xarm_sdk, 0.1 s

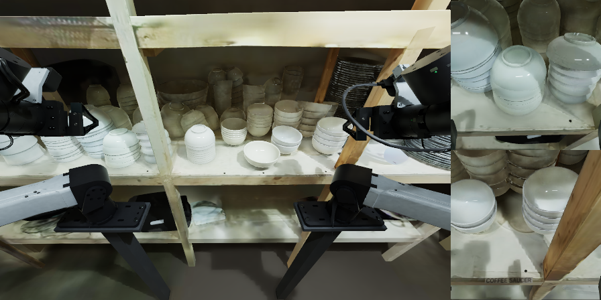R 106 -354 222, 82 -1 -57, 1 -100 4, 98. L 108 356 230, 84 1 -55, 1 -100 0, 98. Camera -256 -4 427, 79 -1 -61, -1 -100 1
right.set_servo_cartesian([106.0, -354.3, 222.0, 176.0, -55.4, 3.9])
right.set_gripper_position(850)
left.set_servo_cartesian([107.8, 355.6, 229.8, -179.9, -56.7, 0.5])
left.set_gripper_position(850)

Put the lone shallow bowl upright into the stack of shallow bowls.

right.set_servo_cartesian([112.7, -343.1, 220.7, 177.9, -55.3, 2.3])
right.set_gripper_position(508)
